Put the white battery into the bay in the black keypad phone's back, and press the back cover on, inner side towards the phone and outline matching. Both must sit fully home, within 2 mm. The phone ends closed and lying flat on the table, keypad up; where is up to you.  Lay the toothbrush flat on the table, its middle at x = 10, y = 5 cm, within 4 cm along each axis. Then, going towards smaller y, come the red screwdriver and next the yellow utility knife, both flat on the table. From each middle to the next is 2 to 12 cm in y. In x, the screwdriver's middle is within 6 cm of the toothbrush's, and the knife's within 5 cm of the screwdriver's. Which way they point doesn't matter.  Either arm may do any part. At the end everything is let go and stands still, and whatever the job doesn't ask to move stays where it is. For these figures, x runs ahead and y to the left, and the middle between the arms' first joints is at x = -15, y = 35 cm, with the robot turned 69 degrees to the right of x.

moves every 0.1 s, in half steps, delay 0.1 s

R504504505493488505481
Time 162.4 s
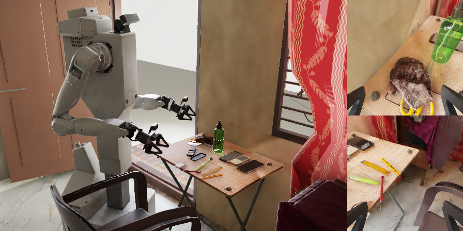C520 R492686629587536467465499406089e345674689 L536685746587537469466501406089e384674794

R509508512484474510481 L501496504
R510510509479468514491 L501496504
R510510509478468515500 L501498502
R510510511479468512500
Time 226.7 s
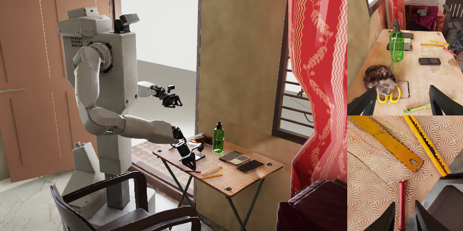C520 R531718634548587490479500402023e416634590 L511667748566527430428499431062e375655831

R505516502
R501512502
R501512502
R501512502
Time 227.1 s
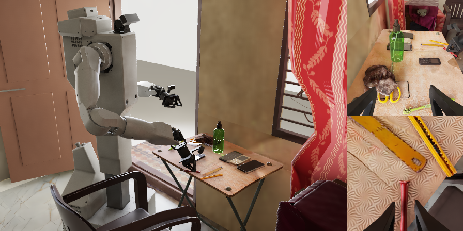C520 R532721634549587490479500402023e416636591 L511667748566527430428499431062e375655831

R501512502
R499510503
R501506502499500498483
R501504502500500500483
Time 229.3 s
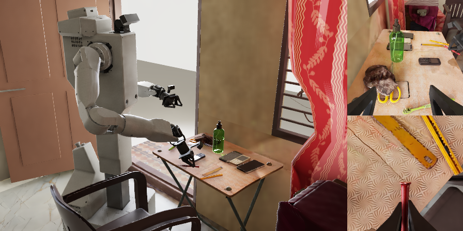C520 R530715639549587494489500401007e416633589 L511667748566527430428499431062e375655831

R495486563501468497500
R495490563499470498500
R500486566499470498500e513506508
R501484574501468497500e519506510
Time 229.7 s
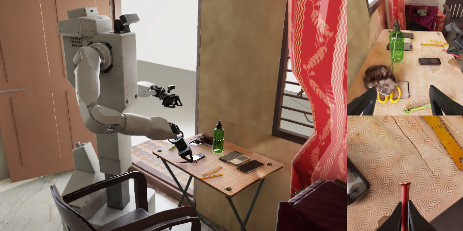C520 R528715651549587505510500401007e417632589 L511667748566527430428499431062e375655831

R499486575501468497500
R496490572499468498500
R499486568501468497500
R504482569501468497500
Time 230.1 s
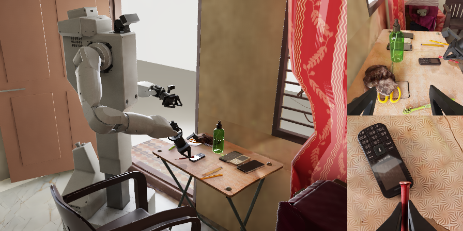C520 R525715665546587516532500405007e421633591 L511667748566527430428499431062e375655831

R504482569501470496500
R502484571501468496500
R497486573501468497500
R500484570499468498500
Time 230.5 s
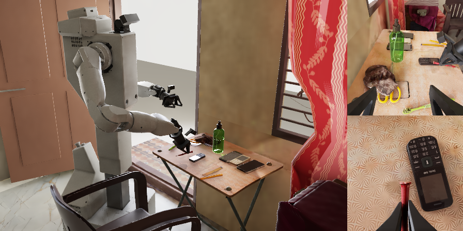C520 R523715678542587527553501415007e427632593 L511667748566527430428499431062e375655831

R504482569499468498500
R504482571501468497500e534508524
R504484571501470496500e530512525
R499492568501470497500
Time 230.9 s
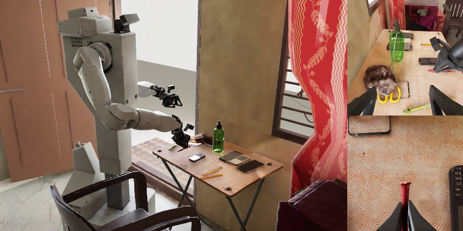C520 R522713692535587535571500429007e435632596 L511667748566527430428499431062e375655831

R488504568500470500500
R500498559499476498500e529512528
R516486537501486496500e514516521
R511500524501494497500
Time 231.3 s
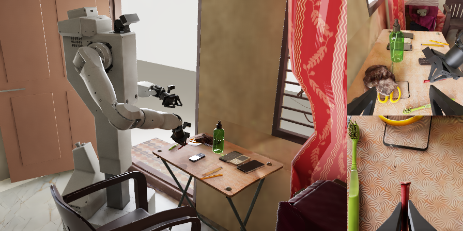C520 R520714704528587541583500444007e440634601 L511667748566527430428499431062e375655831

R494522519
R493524517
R499514520502496499500
R504506516e493522515
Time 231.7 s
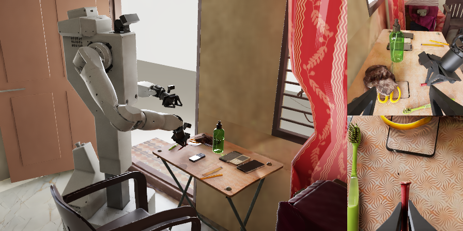C520 R520718707526587541584501445007e441637604 L511667748566527430428499431062e375655831

R505500509e487522511
R499506504
R496514501
R503508501
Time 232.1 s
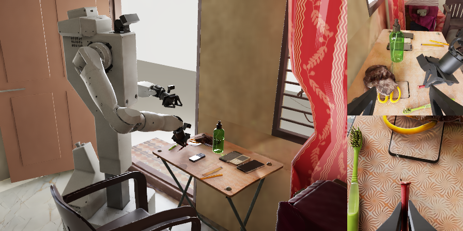C520 R520720709527587542584500446007e440640606 L511667748566527430428499431062e375655831

R504506501
R503504503
R503500503499500498520e491512505
R501498504499500498520e491512505
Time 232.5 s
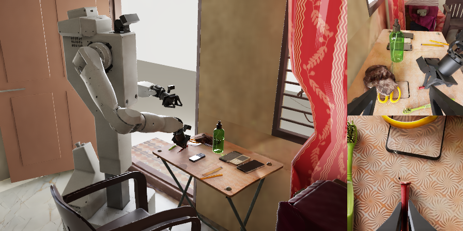C520 R520722709527587542584500446010e440641607 L511667748566527430428499431062e375655831

R498498505502500499513
R499496503
R501496502
R501496502
hold
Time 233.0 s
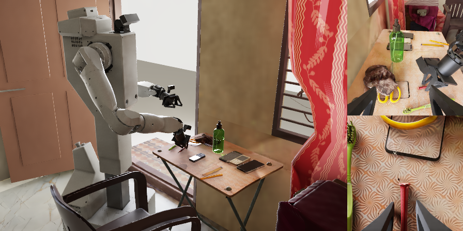C520 R521722709527587542584499446026e439642607 L511667748566527430428499431062e375655831

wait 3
R501474497
R502448493498502501500
R508440482498506501500
R523446468499508498500
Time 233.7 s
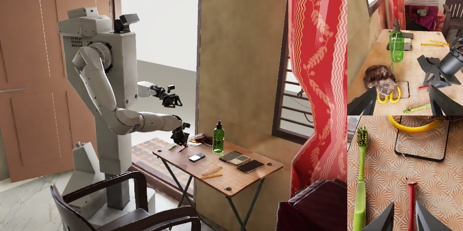C520 R519717710526587542584501446026e438641606 L511667748566527430428499431062e375655831

R525464453498510501500
R523480441496512501500
R527490433496514501500
R530494430496516501500e495472474
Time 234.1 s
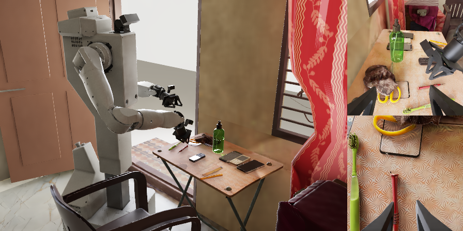C520 R523711702528587540580502441026e437638602 L511667748566527430428499431062e375655831

R532498425496516501500e497470475
R538494422496514499500
R535494426496514499500
R531496427496516501500
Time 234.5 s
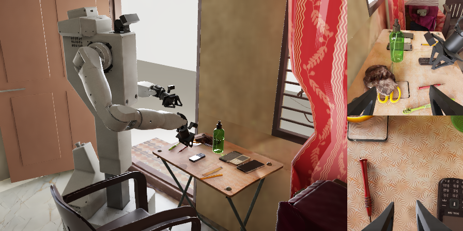C520 R528711689530588535574501433026e435634598 L511667748566527430428499431062e375655831

R530496430497516503500
R531498427496516501500e500472481
R530498425496514501500e501470480
R536490423496514499500
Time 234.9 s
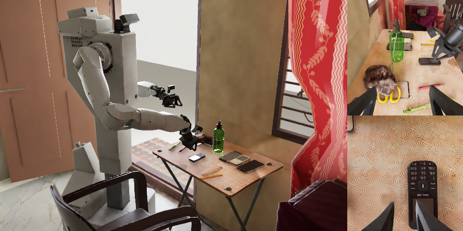C520 R532711677531590531567503426026e434632595 L511667748566527430428499431062e375655831

R536490423496516499500
R533494426496516501500
R529498428496516501500
R531496427496514501500e504474488
